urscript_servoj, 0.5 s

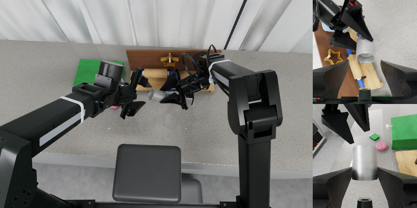R joints 11 137 95 -50 -63 99, 391 -20 145, -20 86 -48, 97 10 -23, 46. L joints -20 104 59 -11 25 -81, 377 34 190, 33 -58 -74, -69 38 -61, 62. Camera 90 -10 814, 37 2 -93, 0 -100 -2
servoj([0.1958, 2.3899, 1.6598, -0.8736, -1.0977, 1.7364]) # right
rq_move(116) # right
servoj([-0.3570, 1.8066, 1.0342, -0.1846, 0.4418, -1.4208]) # left
rq_move(68) # left

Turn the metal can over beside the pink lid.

servoj([0.1950, 2.3910, 1.6600, -0.8773, -1.0997, 1.7347]) # right
rq_move(159) # right
servoj([-0.3782, 1.8564, 1.0409, -0.1355, 0.4317, -1.4413]) # left
rq_move(67) # left
